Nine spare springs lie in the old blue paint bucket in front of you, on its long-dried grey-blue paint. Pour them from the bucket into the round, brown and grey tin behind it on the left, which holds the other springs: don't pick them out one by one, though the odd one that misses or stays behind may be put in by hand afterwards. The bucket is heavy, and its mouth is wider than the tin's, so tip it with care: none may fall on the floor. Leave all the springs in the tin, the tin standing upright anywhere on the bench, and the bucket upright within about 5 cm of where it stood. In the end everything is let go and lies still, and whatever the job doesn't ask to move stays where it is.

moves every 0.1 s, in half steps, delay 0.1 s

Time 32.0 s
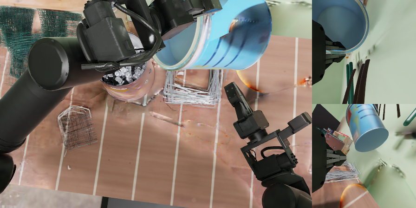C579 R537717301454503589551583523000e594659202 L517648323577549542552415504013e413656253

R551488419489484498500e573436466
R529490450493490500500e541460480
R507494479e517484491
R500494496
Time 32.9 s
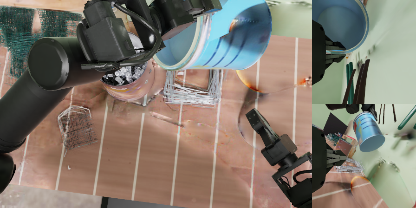C579 R546716286446510583550584522000e607648195 L517648323577549542552415504013e412656254

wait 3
L489514475501514510490
L481528450502526520490
L474538441502530524490
L476542442503530523490
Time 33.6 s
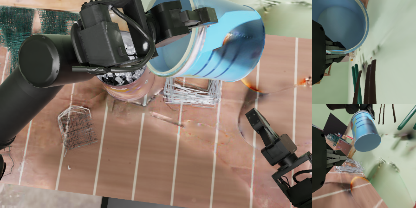C579 R546716286446510583550584523000e607648195 L515652315577556532560420494013e408652254

L478542439503530523490
L478542439502530524490
L479542437502532524490
L479544440503530523490
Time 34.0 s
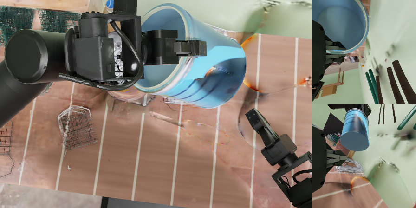C579 R546716286446510583550584523000e607648195 L511658303573566517568431477013e402648256

L478546441503530523490
L480548438505530524490
L484548440506530522490
L485550441506530522490
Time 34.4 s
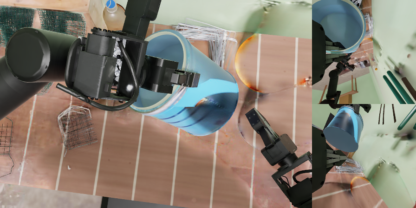C579 R546716286446510583550584523000e607648195 L508666290566575505570442458012e401645258

L489550443506530522490
L494550441507532520490
L502548441509532517490
L502550444511532518490
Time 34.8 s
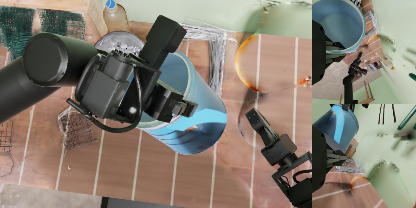C579 R546716286446510583550584523000e607648195 L508674279556582497564454439012e404645261

L506548446513532517490
L509548445514532515490
L509550448516530516490
L510552446516530516490
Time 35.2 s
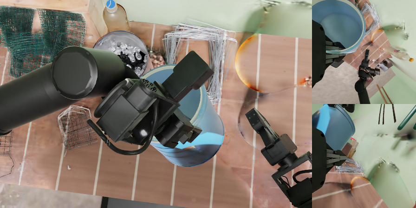C579 R546716286446510583550584523000e607648195 L510682270548587495554466423012e409647263

L508556447521526516490
L502562448525522517490
L498546464516512512490
L497544466514508512490e509504501
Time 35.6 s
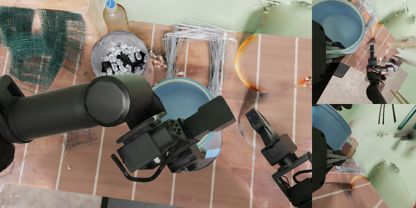C579 R546716286446510583550584523000e607648195 L512691261540592501542483411012e416651263

L495548469520508514490e512502503
L493548473520510514490
L492540477517506510490
L492536482516504509490
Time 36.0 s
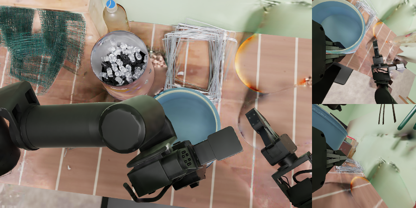C579 R546716286446510583550584523000e607648195 L513699255535593511537497407013e419652263

L491532483511504509490e508500502
L493522492509502508490e505492512
L490520497510502506490
L490522501510500506490
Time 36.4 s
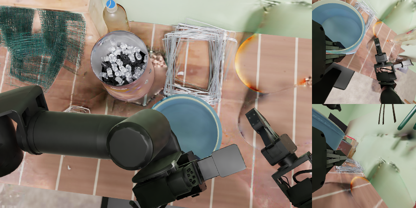C579 R546716286446510583550584523000e607648195 L513702253533593515535503406013e421652263

L489522498509500508490
L490524497509500508490e506496506
L489524498510500506490e502494508
L486524501511500509490
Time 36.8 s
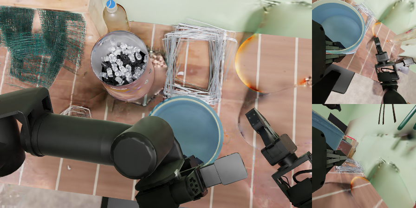C579 R546716286446510583550584523000e607648195 L514704251532593519534508406013e422653264

L485520503508498507490
L488516505506498506490
L486514504504498505490e496496502
L485514505503498506490
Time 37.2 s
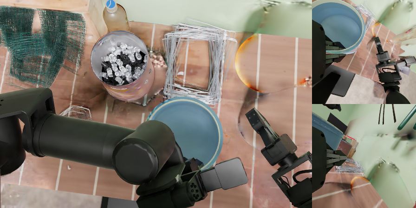C579 R546716286446510583550584523000e607648195 L514705251531592522534510407013e423652264

L485514505503498506490
L485512505504498505490
L489510503
L490508501
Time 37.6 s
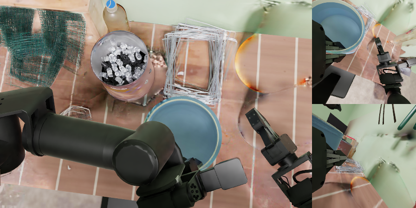C579 R546716286446510583550584523000e607648195 L513706252530592523534512407013e423652265

L493508500
L493506500
L496506500
L496506500
L496506500
L496506500
L496506500
L496506500
L496506500
L496506500
L496506500
L496506500499500502524
L496506500499500502524
L497504498499500502520
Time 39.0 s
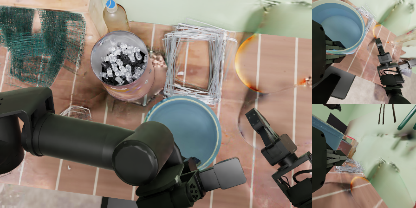C579 R546716286446510583550584523000e607648195 L512707253529593524535513407030e422652265

L502498497498502499506
L503498495
L504498498
hold
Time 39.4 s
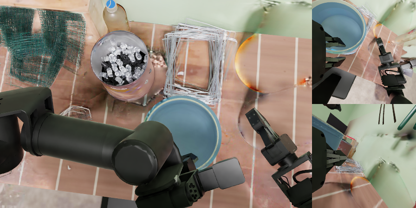C579 R546716286446510583550584523000e607648195 L512707252529593523534513407035e422651265

hold
L501456503
L500414504
L507394520
L506396526e517406583
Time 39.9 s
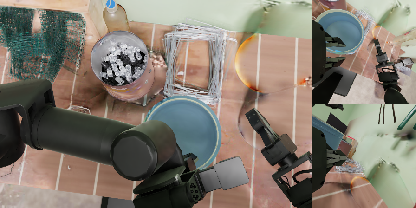C579 R546716286446510583550584523000e607648195 L512693252529593521534511407035e424647270

L503436523e511426562
L499480513506502501500
hold
hold
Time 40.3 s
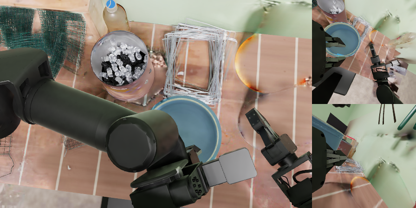C579 R546716286446510583550584523000e607648195 L512685255529593523534513407035e425638278

hold
hold
hold
hold
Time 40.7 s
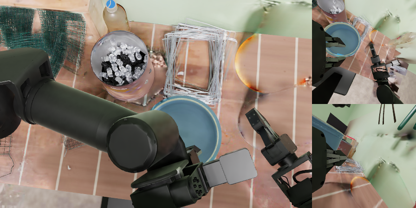C579 R546716286446510583550584523000e607648195 L512686255529593523534513407035e425638278

hold
hold
hold
hold
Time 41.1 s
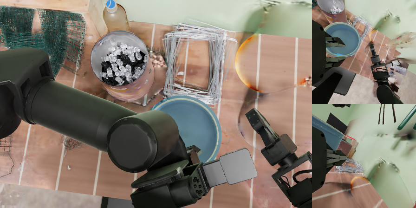C579 R546716286446510583550584523000e607648195 L512686255529593523534513407035e426638278

hold
hold
hold
hold
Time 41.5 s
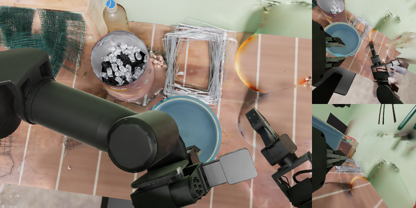C579 R546716286446510583550584523000e607648195 L512686255529593523534513407035e426638278

done
